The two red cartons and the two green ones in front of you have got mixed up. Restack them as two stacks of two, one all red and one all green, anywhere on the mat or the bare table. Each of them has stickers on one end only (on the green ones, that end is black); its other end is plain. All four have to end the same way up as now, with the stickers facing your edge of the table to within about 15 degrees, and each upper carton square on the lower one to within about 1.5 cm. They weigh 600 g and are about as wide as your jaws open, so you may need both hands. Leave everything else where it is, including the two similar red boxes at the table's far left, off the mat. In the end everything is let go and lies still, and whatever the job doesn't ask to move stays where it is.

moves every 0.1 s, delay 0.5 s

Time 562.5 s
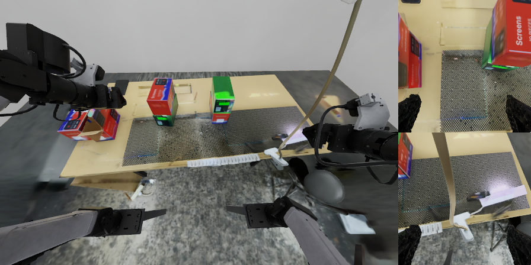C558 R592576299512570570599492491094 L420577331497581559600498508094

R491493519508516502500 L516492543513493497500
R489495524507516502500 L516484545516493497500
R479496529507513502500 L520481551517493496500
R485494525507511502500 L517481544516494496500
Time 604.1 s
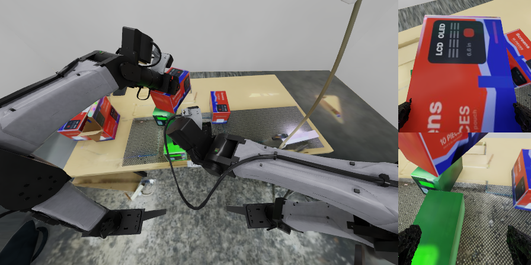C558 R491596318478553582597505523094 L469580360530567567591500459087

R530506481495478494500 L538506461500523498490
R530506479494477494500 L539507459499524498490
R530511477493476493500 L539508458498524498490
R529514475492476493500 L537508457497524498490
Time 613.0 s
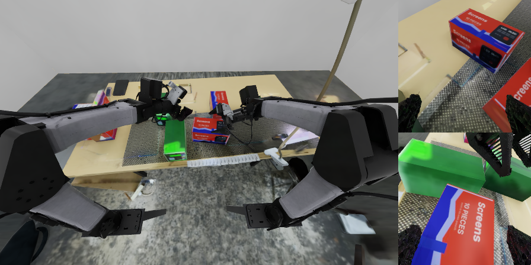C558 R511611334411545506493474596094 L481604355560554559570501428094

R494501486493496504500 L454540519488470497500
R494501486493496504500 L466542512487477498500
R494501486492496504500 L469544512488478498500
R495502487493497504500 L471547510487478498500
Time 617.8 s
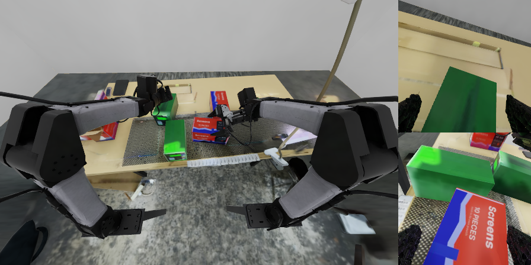C558 R510612331411545500490480597094 L447607380498552586596477516094

R507506524497516493500 L516528478486517504500
R506504523496516495500 L516528478487520507500
R508505523495517495500 L516527478487521508500
R509506522494518494500 L516527478488521509500
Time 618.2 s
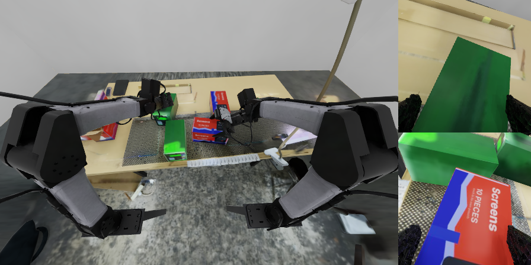C558 R514618332417556504492481598094 L448615374496564577596480521094

R511508520493518493500 L514526479488521510500
R516514516493517489500 L513527477488521511500
R520519512494515485500 L512530474486521512500
R521520510496513484500 L509535469483519510500
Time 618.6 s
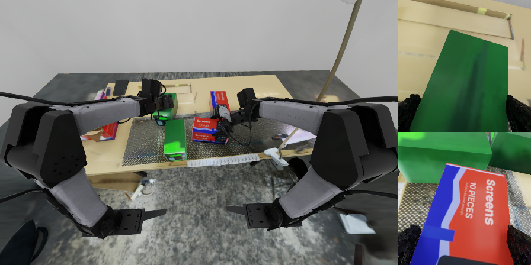C558 R514618333418558507499488599094 L449616373499566575598485514094

R522520509497511484500 L507539464480516509500
R520518508498509485500 L505542461478513508500
R519516508499508486500 L504543459477512507500
R517513509500507488500 L505537464480510505500
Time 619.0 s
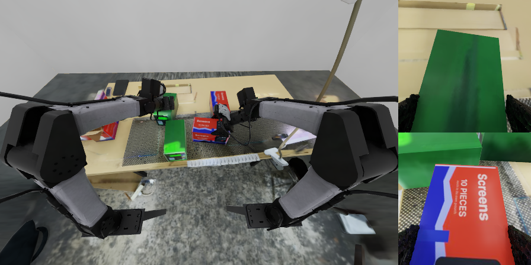C558 R515619335421560509511499599094 L451616372504567574600494500094

R515511508502505490500 L503534468482506504500
R513510507502504491500 L500532470483504503500
R513509507503503491500 L497531472484502503500
R512508506503502492500 L495530474485500503500
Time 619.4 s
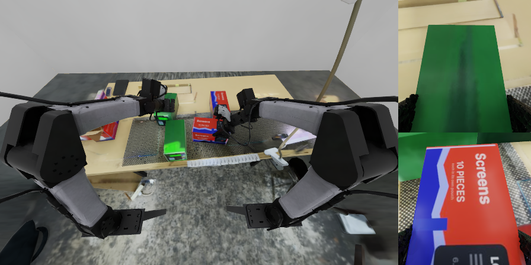C558 R517623335427567510517503599094 L452618371506570571600501491094

R512508506503502492500 L495530474485500503500
R511508506503502492500 L495530474485500503500
R511508506503502493500 L495530474485500503500
R511507506502503493500 L495530474485500503500
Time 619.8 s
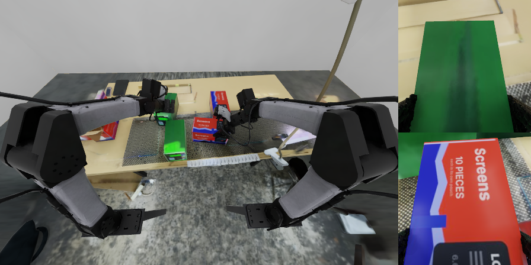C558 R518624335428568510517503598094 L452619370506571570599502489094

R510507506502503493500 L495531474485500503500
R510507506502503493500 L495530474485500503500
R510506507502503494500 L495530474485500503500
R510506507502503494500 L495530474485501503500
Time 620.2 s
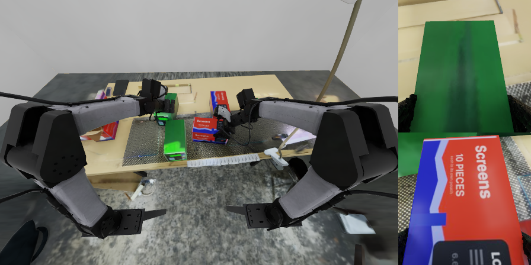C558 R518624334429569510517503599094 L452619370506571570599502489094

R509506506502502494500 L495530474485501503500
R509506506502502494500 L495530474485501503500
R509506507502503494500 L495530474485501503500
R509505507502503494500 L495530474485501503500
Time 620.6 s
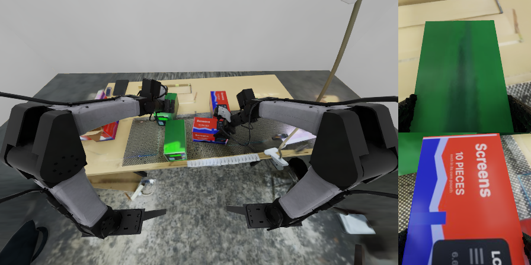C558 R519624334429570511517502599094 L452619370506571570599502489094

R509505507502503494500 L495529475486501503500
R509505507502503494500 L496528476486501503500
R509505506502503495500 L496527476487501503500
R509505507502503495500 L496527476487501503500
R508505506502502495500 L496527477487501503500
R508505506502502495500 L496527477487501503500
R508505506502502495500 L496526477487501503500
R508504506502502495500 L496526478487501503500
R508504506502502495500 L496526478488501503500
R507504506502502496500 L496526478488501503500
R506503506502502496500 L496525478488501503500
R506503506502502497500 L496525478488501503500
R505503506502502497500 L496525479488501503500
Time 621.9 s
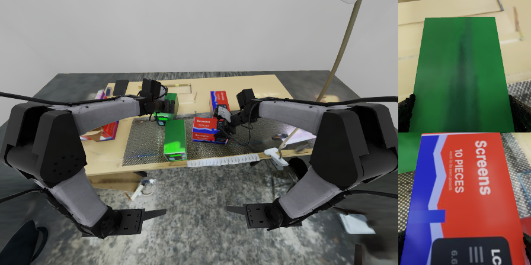C558 R519625334430571511517502598094 L452619369506572569599501490094

R505502506502502497500 L496525479488501503500
R503502504502501498476 L497519484491501502476
R503501503501501499476 L498512490494500502476
R500494507503500501481 L500501497499500500478
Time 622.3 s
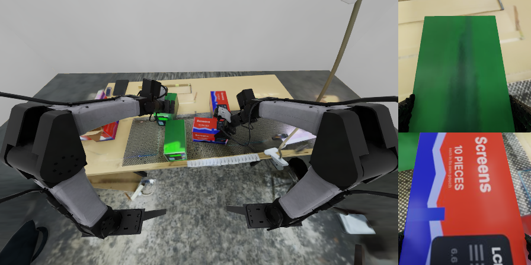C558 R520625334431572511517502598094 L452619369506572569599501490094

R497487510505499503484 L502490504502500499479
R494479513507499505484 L503478510505500499480
R492471516508498506484 L505467515509500498480
R492464518508498507490 L505459518510500497490
